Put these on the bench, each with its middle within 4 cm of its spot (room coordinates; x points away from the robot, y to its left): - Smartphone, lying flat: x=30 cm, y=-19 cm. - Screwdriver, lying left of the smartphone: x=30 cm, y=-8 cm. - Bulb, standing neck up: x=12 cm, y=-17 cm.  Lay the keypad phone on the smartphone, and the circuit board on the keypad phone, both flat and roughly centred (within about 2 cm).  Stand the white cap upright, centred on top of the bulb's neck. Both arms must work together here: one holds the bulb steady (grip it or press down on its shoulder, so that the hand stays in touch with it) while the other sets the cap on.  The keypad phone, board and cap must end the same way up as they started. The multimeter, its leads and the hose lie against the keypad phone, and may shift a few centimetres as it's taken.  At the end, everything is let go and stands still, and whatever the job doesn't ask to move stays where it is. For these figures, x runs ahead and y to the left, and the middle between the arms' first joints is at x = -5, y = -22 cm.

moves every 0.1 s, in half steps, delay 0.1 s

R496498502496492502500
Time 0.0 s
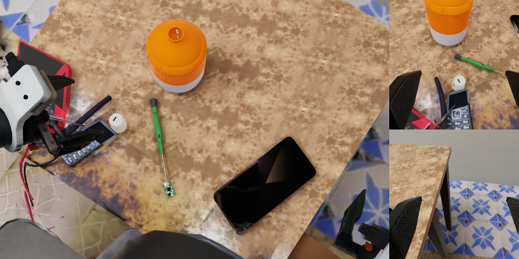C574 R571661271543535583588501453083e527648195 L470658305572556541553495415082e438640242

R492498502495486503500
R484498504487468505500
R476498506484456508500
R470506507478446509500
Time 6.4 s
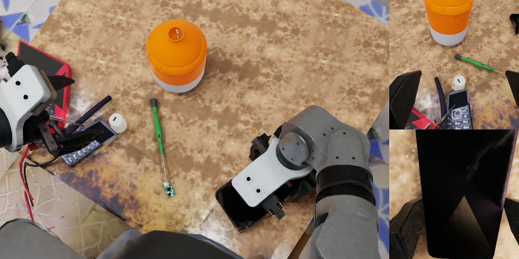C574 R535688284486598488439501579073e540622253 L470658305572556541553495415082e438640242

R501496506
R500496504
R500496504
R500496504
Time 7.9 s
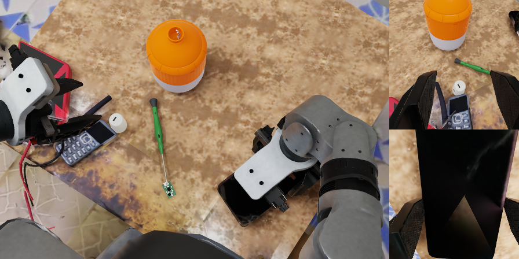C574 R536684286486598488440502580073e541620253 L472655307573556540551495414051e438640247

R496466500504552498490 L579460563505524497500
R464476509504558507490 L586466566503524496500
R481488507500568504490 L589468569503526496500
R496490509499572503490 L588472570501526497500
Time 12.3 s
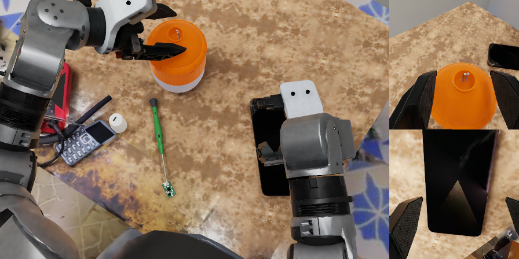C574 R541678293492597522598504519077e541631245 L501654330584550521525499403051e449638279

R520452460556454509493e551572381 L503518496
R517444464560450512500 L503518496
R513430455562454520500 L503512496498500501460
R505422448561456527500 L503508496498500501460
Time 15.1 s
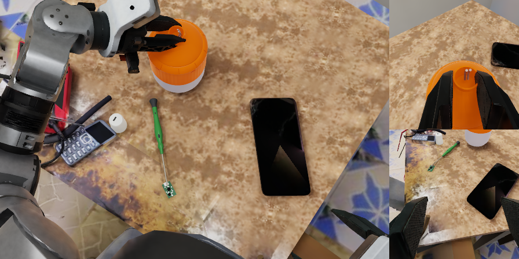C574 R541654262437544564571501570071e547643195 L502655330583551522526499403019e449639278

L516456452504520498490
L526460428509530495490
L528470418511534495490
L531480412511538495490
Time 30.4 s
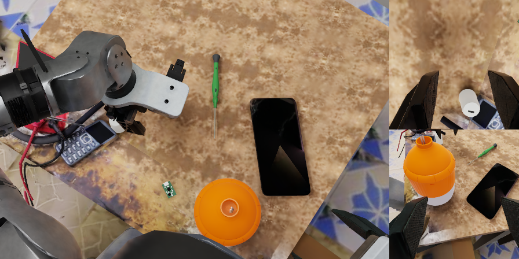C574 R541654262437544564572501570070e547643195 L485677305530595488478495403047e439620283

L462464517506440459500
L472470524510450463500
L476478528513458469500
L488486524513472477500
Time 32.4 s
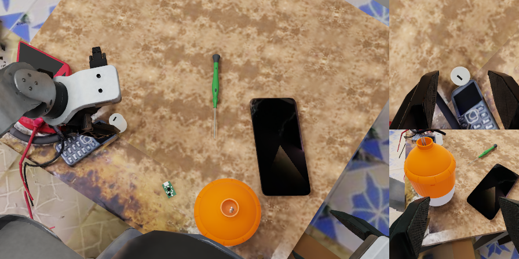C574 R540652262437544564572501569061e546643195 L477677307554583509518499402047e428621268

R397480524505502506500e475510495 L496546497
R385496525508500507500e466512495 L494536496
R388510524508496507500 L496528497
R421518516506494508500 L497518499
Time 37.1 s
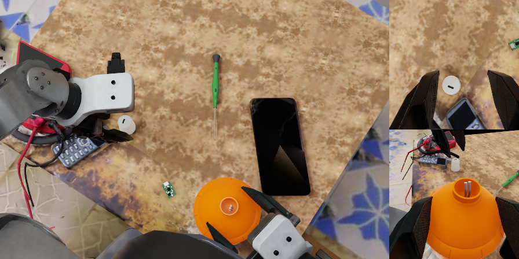C574 R515658271434533567571498571060e536647195 L482674303558581501506498400046e429619270

L497506515507494496500
L500502509
L503496505
L503496505
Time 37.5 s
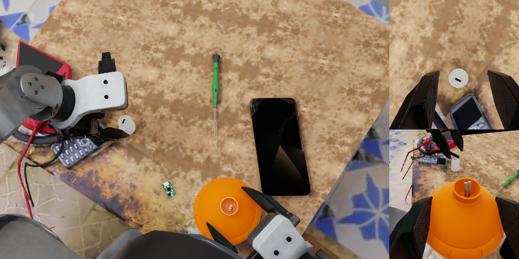C574 R515658271434533567571498571060e536647195 L480676305559581506511500401046e428621268

L503496505
L503496505
L505496504
L505494504
L505494504
L504494503
L504496503
L505494504
L505494504
L505494504
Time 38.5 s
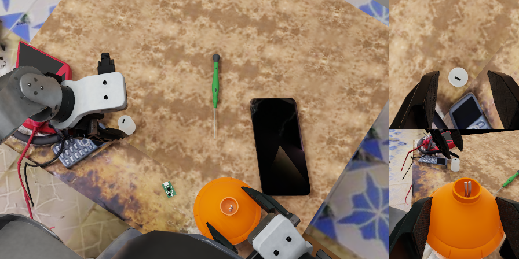C574 R515658271434533567571498571060e536647195 L480676305559581506511500401046e429622268

L506510508
L506528512
L505538511
L500540504
L500530500
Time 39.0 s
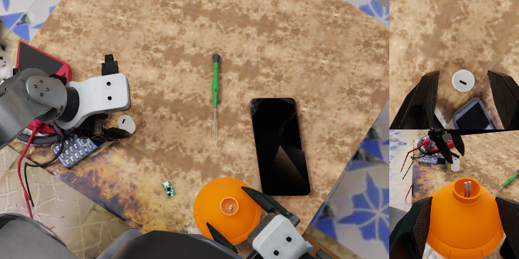C574 R515658271434533567571498571060e536647195 L481681306559580507511500401046e430624269

L501522502
L502514504
L505508504
L505502504502502499460
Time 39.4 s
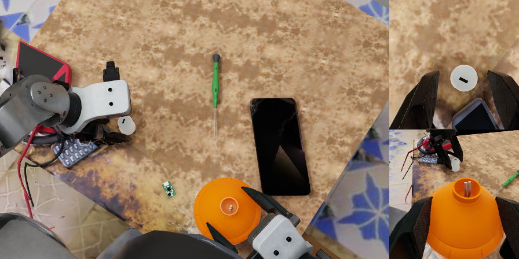C574 R515658271434533567571498571060e536647195 L480685306559581506511500401046e431627269

L506498504501502497460
L505498504501500497468
L505498504503500496479
L504496503502500499479
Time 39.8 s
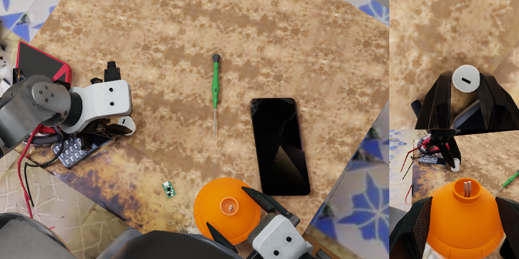C574 R515658271434533567571498571060e536647195 L480685306559581506511500401022e431627269

L504496503502500499479
L503496501
L504496503
L504496503
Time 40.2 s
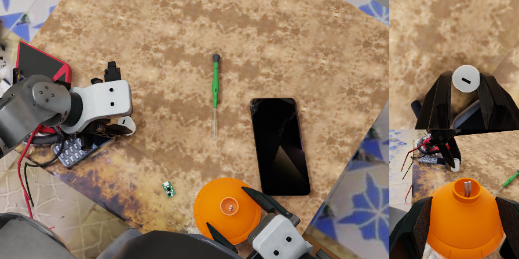C574 R515658271434533567571498571060e536647195 L481685306559581507511500401022e431627269

L504498503
L504496503
L504496503
L504496503
L504496503
L504496503
L504496503
L504498503
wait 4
R502506499 L500482500
R501512497496500500500 L500466500
R501518497494502501500 L521442493499512498490
R503522496491502500500 L545424491500524496490
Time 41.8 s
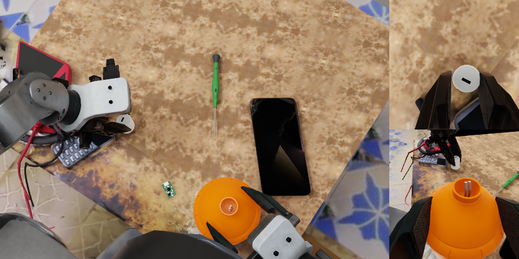C574 R514658271434533567570498571060e536647195 L481681307559581507509501400022e431625271

R505520497491502500500 L578432478499542494490
R505518497491502500500 L601446468499556494490
R504518495491504500500 L602456450496564497490
R504518495491504500500 L585462434496566505490
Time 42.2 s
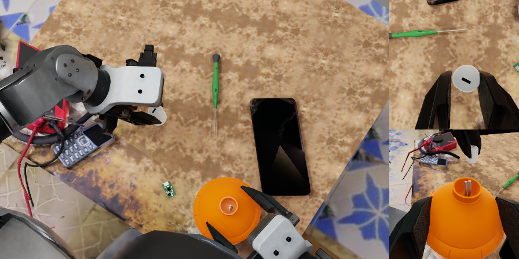C574 R514658271433532567570497571060e536647195 L496669304563577492483504401022e435622277

R505516497491504500500 L567454421495560507490
R505516497491504500500 L559444413495556507490
R505518497491504500500 L544436406496552506490
R505518497493502499500 L536430405496548506490
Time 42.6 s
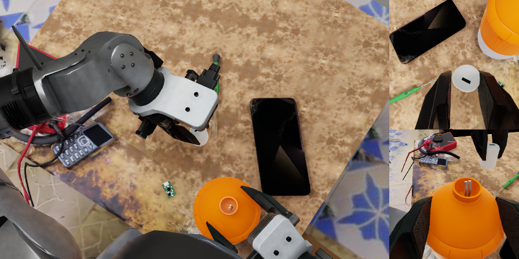C574 R514658271433532567570498571060e536647195 L510659293555578470449503414022e444622287

R504516495493502499500 L528430402496544506490
R504516495491504500500 L527430403496542506490
R504518495491504500500 L517454415497536508490
R505518497491504500500 L513476428499530507490
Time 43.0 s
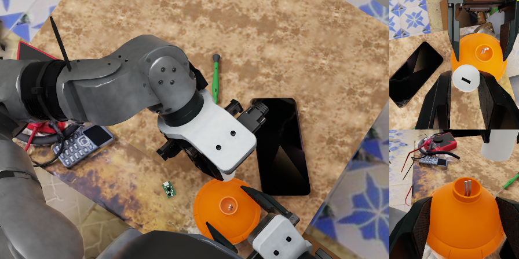C574 R514658271433532567570498571060e536647195 L517644275543579456425504434022e454619294

R505518497491504500500 L508498453499520507490
R504516495491504500500 L505504470498512505490
R505516497493504499500 L503504487499506503490
R504516495493502499500 L502502495
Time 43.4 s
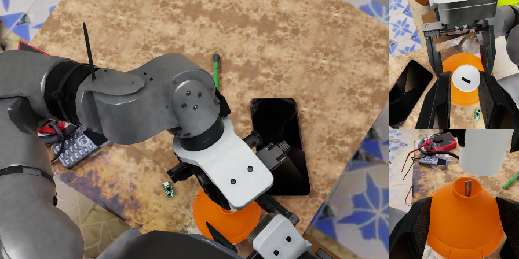C574 R514658271433532567570498571060e536647195 L518644269536580451419500441022e460618297

R504518495491504500500
R505516497491504500500
R505516497493504499500
R505518497493504499500
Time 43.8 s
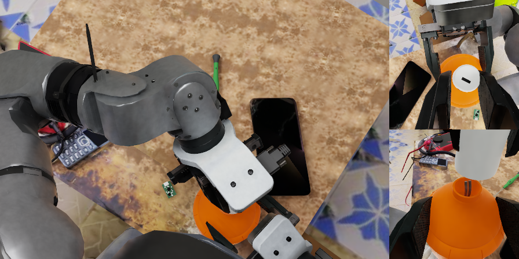C574 R514658271433532567570498571061e536647195 L517644269535580451419500442022e461618297

R504516495493502499500
R504516495493502499500
R505518497491504500500
R505516497491504500500
R505516497491504500500
R504516495491504500500
R504516495490502498500
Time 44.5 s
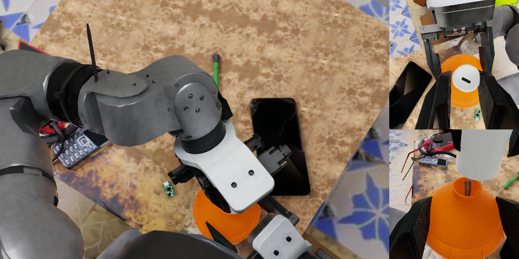C574 R514658271433532567570498571061e536647195 L518644269536580451418501442022e461618297

R504518495492502497500 L497508499
R504518495491504500500 L493518499
R504518495493502499500 L493524499
R504516495493502499500 L496522500
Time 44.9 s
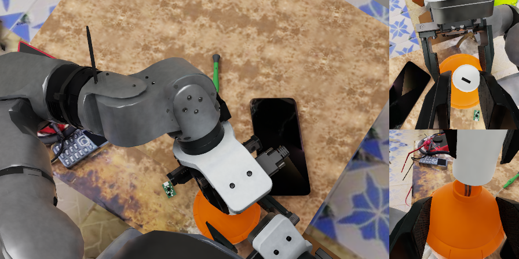C574 R514658271433532567570498571061e536647195 L517646268535580451419500442022e460619296

R504516495493502499500 L497512499
R504518495491502500500 L498506501
R504516495493504499500 L498504501
R504516495493504499500
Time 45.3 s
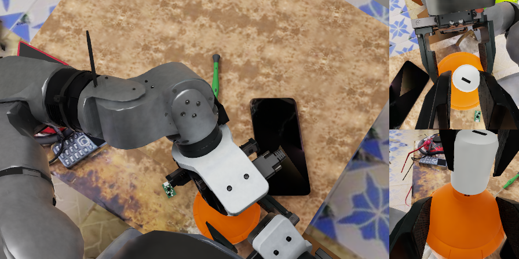C574 R514658271433532567570498571061e536647195 L517647268536580451418501443022e459620296

R505516497492502497500
R505518497490502498500
R506518495490504498500
R506518495491504500500
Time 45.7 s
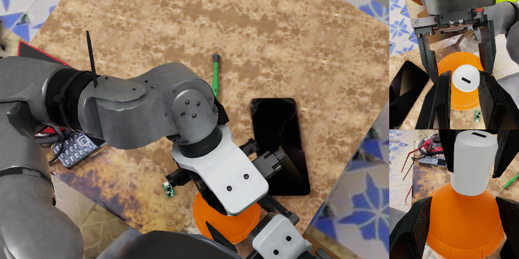C574 R514658271433532567570498571061e536647195 L517648268535580451418501442022e459620296

R506518495493504499500
R504518495493502499500
R504516495493502499500
R504518495490502498500
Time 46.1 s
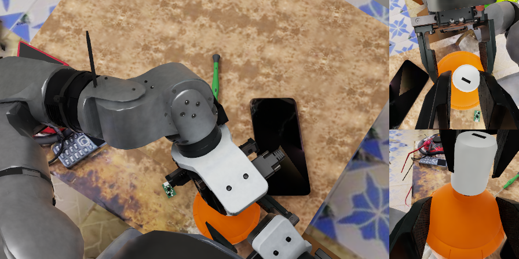C574 R514658271433532567570498571061e536647195 L517648268535580451418501442022e459620295

R504518495490502498500
R504518495490504498500 L497500499
R506518495491504500500 L497502499
R506518495491502500500 L497508499
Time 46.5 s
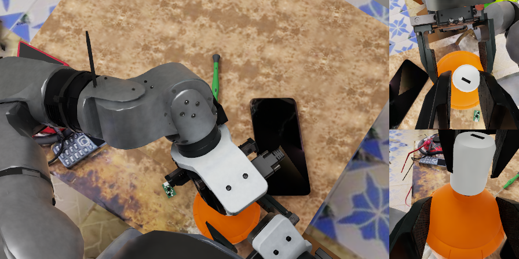C574 R514658271433532567570498571061e536647195 L516648269535580451419500442022e459620295

R506518495492502497500 L499510498
R504516495493502499500 L500508500
R504516495493504499500
R504516495493502499500 L501502502500498500529
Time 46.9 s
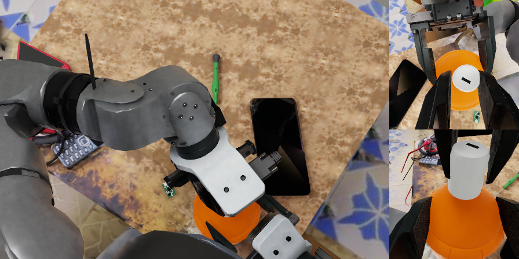C574 R514658271433532567570498571061e536647195 L516649268535580451418501442022e458621295

R504516495493502499500 L500502500500498500529
R504516495490502498500 L500502500500498500524
R504518495490502498500 L500500500500500500505
R504518495490504498500
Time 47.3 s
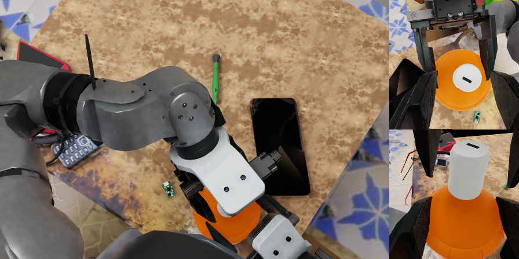C574 R514658271433532567570498571061e536647195 L516650268536580451419501442050e458621295

R506518495493504499500
R506518495493502499500
R506518495493502499500 L496478506
R504516495492502497500 L495458512
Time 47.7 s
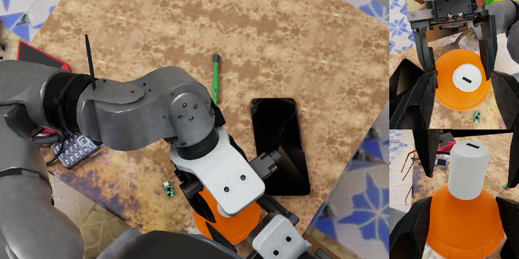C574 R514658271433532567570498571061e536647195 L516649269536580452419501442050e457619295

R504516495490502498500 L476446532501492502500
R504516495490502498500 L458448546501486502500e447446493
R506516495490504498500 L446478548506464504500e420450476
R505512497493504499500 L446504535508450503500
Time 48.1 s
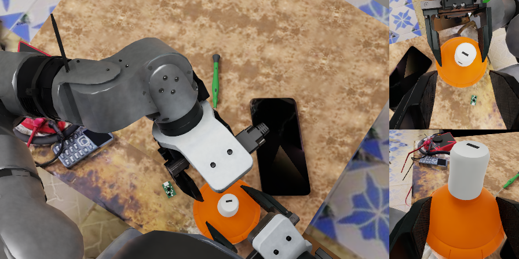C574 R514658271433532567570498571061e536647195 L509642277538582458426501433050e450614293

R505506497493502499500 L448524525512440505500
R504502498493502499500 L449526528514438506500
R501494497493502499500 L452528534515436508500
R499484498 L450528539516436510500
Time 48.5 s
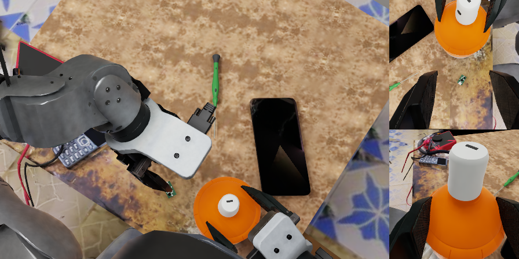C574 R515658271434534567571501570061e537647196 L499649280545587478455500410050e439611286

R504466494 L449530544516436514500e476510474
R509450491 L444536544515434520500e489520483
R532452470 L443542543510436524500
R550464452509498500500 L439548538505436527500
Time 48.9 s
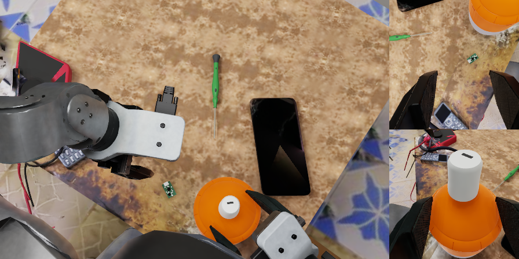C574 R517654268435538565572504570061e539646194 L491655289541591505493509401050e435613282

R572478452507500496500 L434552538499438532500
R583476464509498495500 L437554535491440531500
R592486486504500494500 L442558536489440531500
R596494503501500493500 L446562539490438528500e514472518
